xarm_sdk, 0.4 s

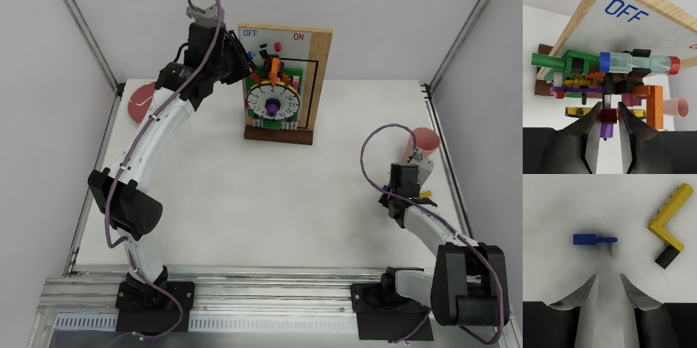R 270 -353 48, 58 -34 -74, -52 -85 -1, 25. L 471 63 356, 82 -36 -44, -9 -84 53, 18. Camera -169 18 962, 49 2 -87, 1 -100 -1
right.set_servo_cartesian([269.9, -352.6, 47.9, -178.9, -42.6, -32.1])
right.set_gripper_position(238)
left.set_servo_cartesian([471.3, 63.3, 356.5, 129.5, -46.6, 35.5])
left.set_gripper_position(167)

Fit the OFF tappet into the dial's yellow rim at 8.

right.set_servo_cartesian([267.4, -355.0, 47.6, -180.0, -42.7, -31.6])
right.set_gripper_position(236)
left.set_servo_cartesian([469.4, 62.4, 357.5, 129.5, -46.6, 35.2])
left.set_gripper_position(0)
